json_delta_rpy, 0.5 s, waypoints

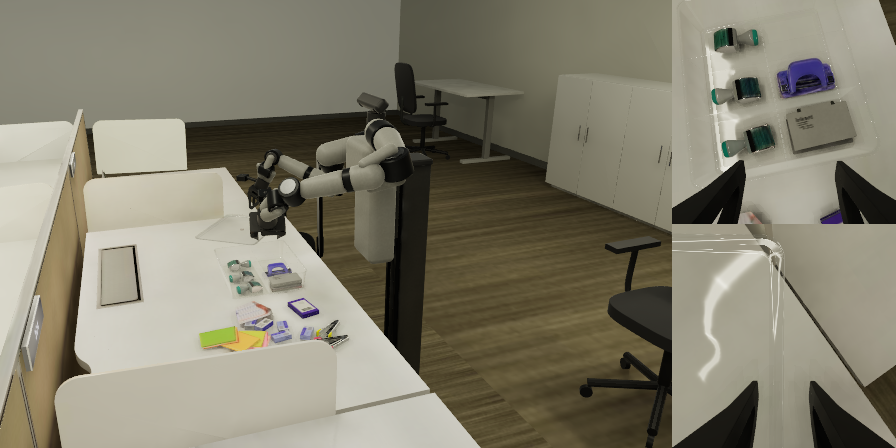R 335 -597 59, 34 -25 -90, -58 -82 1, 32. L 430 132 200, -12 -63 -77, -98 17 1, 56. Base. Camera 771 1770 845, -30 -89 -34, -95 32 0

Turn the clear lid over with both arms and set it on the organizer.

{"right": {"position": {"x": -8.7, "y": -2.4, "z": -43.3}, "rotation": {"roll": -0.3, "pitch": 1.3, "yaw": -0.9}}, "left": {"position": {"x": -0.1, "y": 0.0, "z": 0.0}, "rotation": {"roll": 0.0, "pitch": 0.1, "yaw": 0.0}, "grip": 0.61}}
